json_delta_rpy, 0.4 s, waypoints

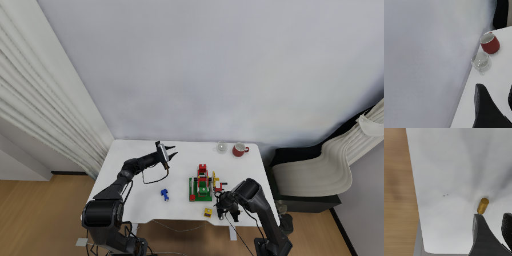R 209 -231 40, 3 -50 -86, 100 7 0, 21. L 406 143 382, 58 -77 -27, -75 -38 -54, 24. Camera -63 62 1103, 66 -1 -75, 1 -100 2

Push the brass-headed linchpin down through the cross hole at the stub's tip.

{"right": {"position": {"x": 2.5, "y": -13.3, "z": -26.8}, "rotation": {"roll": 0.5, "pitch": -0.1, "yaw": 0.0}}, "left": {"position": {"x": -0.1, "y": -0.2, "z": -0.1}, "rotation": {"roll": 0.0, "pitch": 0.0, "yaw": -0.1}, "grip": 0.25}}
